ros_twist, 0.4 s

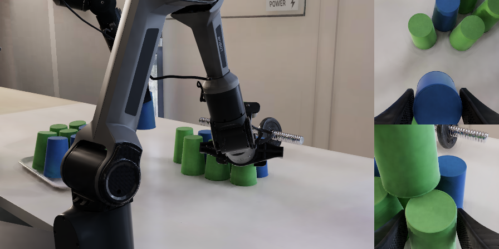R 429 -214 60, 78 45 -43, 50 -87 0, 49. L 353 20 176, 32 -19 -93, -52 -85 0, 45. Camera -298 -728 321, 71 67 -21, 68 -73 0

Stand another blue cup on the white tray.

right_twist: {linear: {x: 0.000, y: 0.000, z: 0.000}, angular: {x: 0.00, y: 0.00, z: 0.00}}
right_gripper: {position: 0.045}
left_twist: {linear: {x: -0.192, y: 0.226, z: 0.022}, angular: {x: 0.06, y: 0.12, z: 0.24}}
left_gripper: {position: 0.041}
